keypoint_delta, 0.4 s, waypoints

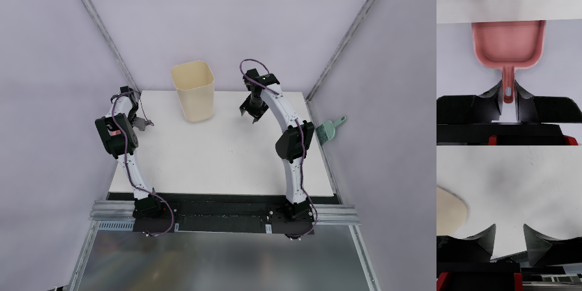R 152 675 554, 8 95 29, 76 13 -63, 62. L -564 722 564, -65 76 0, -3 -1 -100, 27. Camera 835, -1 87 50, 100 1 0

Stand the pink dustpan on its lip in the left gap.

R500500500497500503504501497 L503498500499499469500500530
